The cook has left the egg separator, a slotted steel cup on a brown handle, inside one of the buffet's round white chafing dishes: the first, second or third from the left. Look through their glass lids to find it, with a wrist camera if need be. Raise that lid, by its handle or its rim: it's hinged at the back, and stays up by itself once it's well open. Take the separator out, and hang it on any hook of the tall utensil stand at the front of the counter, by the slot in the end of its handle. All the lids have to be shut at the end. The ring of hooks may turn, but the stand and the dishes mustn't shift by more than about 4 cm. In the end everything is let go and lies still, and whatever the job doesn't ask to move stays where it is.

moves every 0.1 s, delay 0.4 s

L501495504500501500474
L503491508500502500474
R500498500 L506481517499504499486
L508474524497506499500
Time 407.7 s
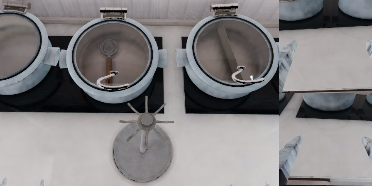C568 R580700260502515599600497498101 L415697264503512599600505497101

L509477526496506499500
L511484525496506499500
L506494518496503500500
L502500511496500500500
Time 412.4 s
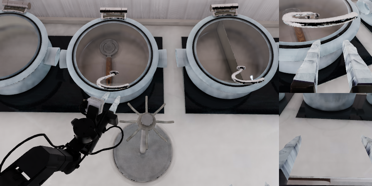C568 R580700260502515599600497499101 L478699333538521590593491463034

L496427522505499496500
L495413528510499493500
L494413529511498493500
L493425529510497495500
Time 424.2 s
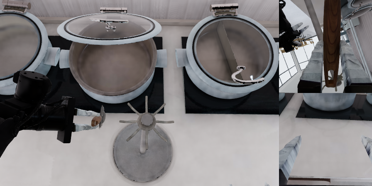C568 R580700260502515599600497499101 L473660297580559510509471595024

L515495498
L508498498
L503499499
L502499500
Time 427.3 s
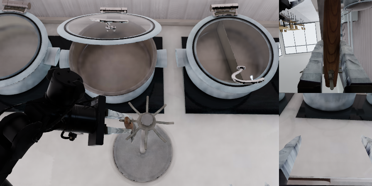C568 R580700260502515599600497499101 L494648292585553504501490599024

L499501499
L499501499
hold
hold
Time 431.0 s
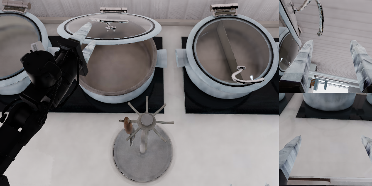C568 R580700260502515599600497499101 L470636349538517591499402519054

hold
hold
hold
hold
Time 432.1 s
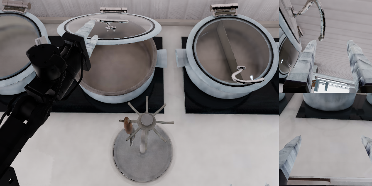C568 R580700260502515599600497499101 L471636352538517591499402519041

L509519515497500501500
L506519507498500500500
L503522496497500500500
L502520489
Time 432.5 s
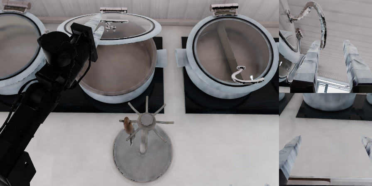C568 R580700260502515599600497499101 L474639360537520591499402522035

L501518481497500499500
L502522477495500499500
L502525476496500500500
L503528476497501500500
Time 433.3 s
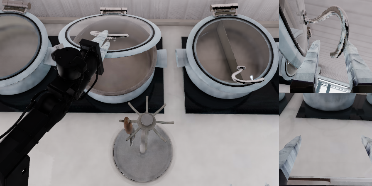C568 R580700260502515599600497499101 L476654355537524590498404527035

L504543477500501500500
L503547478
L503546482499501501500
L503543486
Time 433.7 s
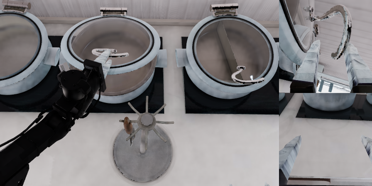C568 R580700260502515599600497499101 L477667347538525589498404527035

L503536490499500501500
L503531492
L502525493
L501521492
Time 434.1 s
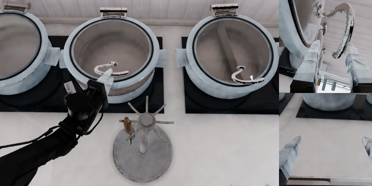C568 R580700260502515599600497499101 L477682341538523589498403526035

L496509483
L493500474
L488487464
L485478459
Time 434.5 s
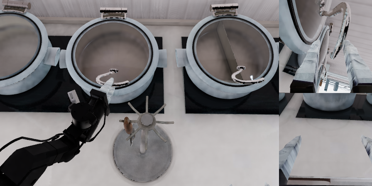C568 R580700260502515599600497499101 L477692338538524590498404526035

L488479465
L491482473502501498500
L496489485
L499495493
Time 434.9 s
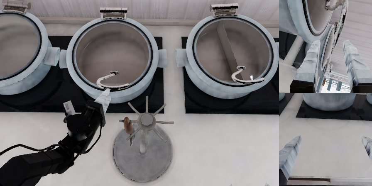C568 R580700260502515599600497499101 L473693328537527589500404528035

L500498498
L501500498
hold
hold
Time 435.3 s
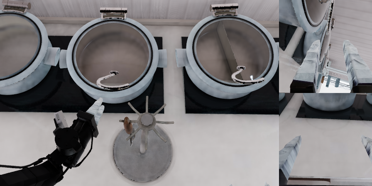C568 R580700260502515599600497499101 L470688320538524589499404527035

hold
hold
hold
hold
hold
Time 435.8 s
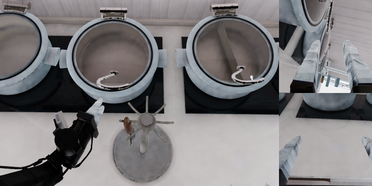C568 R580700260502515599600497499101 L470688320538524589499404527035

hold
hold
hold
hold
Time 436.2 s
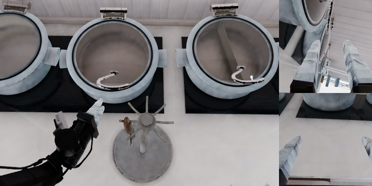C568 R580700260502515599600497499101 L470688320538524589499404527035

hold
hold
hold
hold
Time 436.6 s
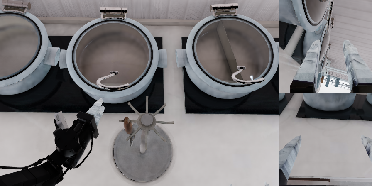C568 R580700260502515599600497499101 L470688320538524589499404527035

hold
hold
hold
hold
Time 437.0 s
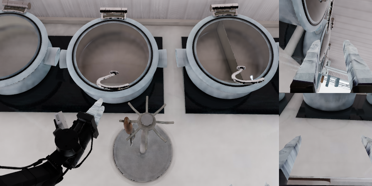C568 R580700260502515599600497499101 L470688320538524589499404527035

done
